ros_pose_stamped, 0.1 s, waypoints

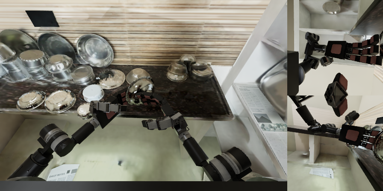R 421 6 174, 27 77 57, 58 35 -74, 117, tips -36 84 169, 70 210 226, 72 225 190, 67 250 164. L 481 66 183, 26 -55 79, -35 71 61, 117, tips -33 -92 164, 64 -217 210, 54 -242 184, 56 -261 151. Base. Camera 110 1 685, 66 1 -75, 0 -100 -1
right_pose: {position: {x: 0.4213, y: 0.0061, z: 0.1740}, orientation: {x: -0.461, y: -0.023, z: -0.338, w: 0.820}}
right_gripper: {position: 0.1170}
right_thumb: {thumb_x: -0.0359, thumb_y: 0.0840, thumb_z: 0.1687}
right_index: {index_x: 0.0698, index_y: 0.2096, index_z: 0.2260}
right_middle: {middle_x: 0.0723, middle_y: 0.2252, middle_z: 0.1904}
right_ring: {ring_x: 0.0669, ring_y: 0.2504, ring_z: 0.1639}
left_pose: {position: {x: 0.4805, y: 0.0657, z: 0.1830}, orientation: {x: 0.314, y: 0.066, z: 0.213, w: 0.923}}
left_gripper: {position: 0.1174}
left_thumb: {thumb_x: -0.0326, thumb_y: -0.0915, thumb_z: 0.1643}
left_index: {index_x: 0.0638, index_y: -0.2171, index_z: 0.2098}
left_middle: {middle_x: 0.0541, middle_y: -0.2420, middle_z: 0.1838}
left_ring: {ring_x: 0.0564, ring_y: -0.2605, ring_z: 0.1511}
base: {forward: 0.0000, left: 0.0000, turn_left: 0.000}

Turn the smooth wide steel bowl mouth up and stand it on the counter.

right_pose: {position: {x: 0.4224, y: 0.0016, z: 0.1756}, orientation: {x: -0.439, y: -0.001, z: -0.336, w: 0.833}}
right_thumb: {thumb_x: -0.0359, thumb_y: 0.0842, thumb_z: 0.1684}
right_index: {index_x: 0.0682, index_y: 0.2095, index_z: 0.2261}
right_middle: {middle_x: 0.0730, middle_y: 0.2252, middle_z: 0.1903}
right_ring: {ring_x: 0.0676, ring_y: 0.2502, ring_z: 0.1637}
left_pose: {position: {x: 0.4809, y: 0.0624, z: 0.1817}, orientation: {x: 0.318, y: 0.058, z: 0.212, w: 0.922}}
left_gripper: {position: 0.1173}
left_thumb: {thumb_x: -0.0324, thumb_y: -0.0917, thumb_z: 0.1642}
left_index: {index_x: 0.0633, index_y: -0.2174, index_z: 0.2101}
left_middle: {middle_x: 0.0542, middle_y: -0.2427, middle_z: 0.1843}
left_ring: {ring_x: 0.0549, ring_y: -0.2610, ring_z: 0.1517}
